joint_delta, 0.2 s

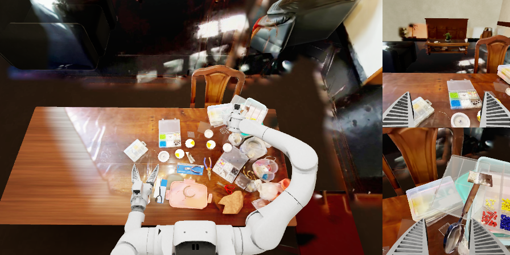R joints 63 -47 -131 -102 150 -9 -51, 662 -242 246, 52 -10 -85, -22 -97 -2, 75. L joints 127 -3 -9 -164 -6 18 -6, 345 256 278, 94 -1 -35, -1 -100 1, 119. Camera 50 21 1415, 42 -1 -91, 0 -100 1

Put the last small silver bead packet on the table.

R492517502569518470513501
